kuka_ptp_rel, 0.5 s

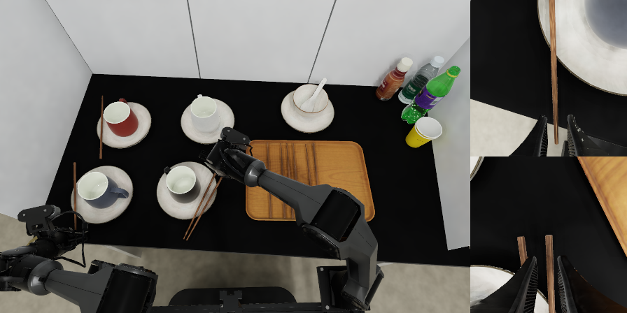R joints 56 118 -92 -14 60 87, 310 16 66, 30 1 -95, -44 -89 -15, 16. L joints 76 48 -22 -27 57 76, 118 420 62, 41 11 -90, 24 -97 -1, 16. Camera -25 -16 832, 44 0 -90, 0 -100 0

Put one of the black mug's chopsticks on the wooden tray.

R: GRIP(16.2)
L: PTP_REL {A1 0.11, A2 0.09, A3 -0.10, A4 -0.02, A5 0.04, A6 0.12}
L: GRIP(16.1)
